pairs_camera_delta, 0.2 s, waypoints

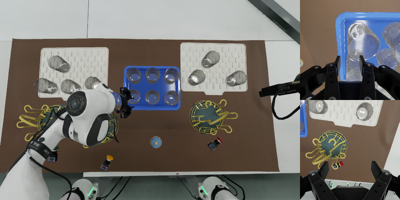R 438 -25 514, 0 15 99, 99 -12 2, 88. L -91 13 716, 32 1 95, -2 -100 2, 40. Camera 856, 2 -12 -99

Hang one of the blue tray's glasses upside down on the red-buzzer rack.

L: position x=+0 y=-1 z=+3 rotation rx=-0.5 ry=-6.1 rz=+0.7 grip=-1
